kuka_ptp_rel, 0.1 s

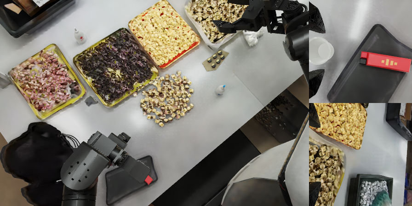R joints 8 -7 -19 -115 11 44 43, 480 -335 126, 78 23 -59, 27 -96 -2, 92. L joints -24 50 -48 -99 -52 -34 -74, 331 227 22, 0 0 -100, -27 96 0, 65. Camera 228 150 961, 16 -13 -98, -63 -78 0

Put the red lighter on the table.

L: PTP_REL {A1 0.27, A2 0.71, A3 0.50, A4 -1.51, A5 1.07, A6 0.31, A7 -1.07}
L: GRIP(65.7)
